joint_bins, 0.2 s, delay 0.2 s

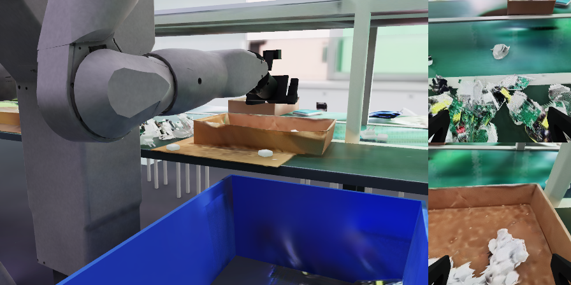R joints 31 -4 -4 125 -3 -27 0, 445 -256 146, 93 -2 -38, 0 -100 3, 89. L joints -30 3 4 -126 3 25 -1, 450 264 161, 94 5 -34, 4 -100 -3, 89. Camera -496 -616 231, 84 50 -20, 51 -86 0

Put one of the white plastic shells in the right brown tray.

131 136 129 139 128 97 120 209 129 128 129 128 128 129 128 252
